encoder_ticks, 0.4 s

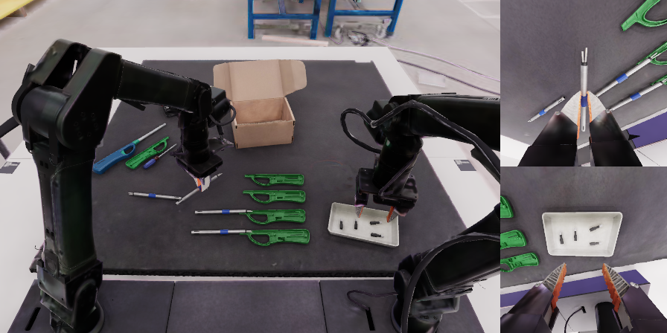R joints 10 76 45 -60 0 19, 196 -264 97, -1 0 -100, -24 -97 0, 55. L joints -28 112 77 -54 0 15, 314 109 63, -1 0 -100, -71 -71 1, 9. Camera -220 -7 623, 73 0 -69, 0 -100 -1
2165,2912,2561,1362,2052,2266,55,1726,3328,2927,1431,2046,2222,9

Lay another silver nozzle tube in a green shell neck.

2165,2912,2561,1362,2052,2266,56,1689,3386,2992,1418,2044,2462,0
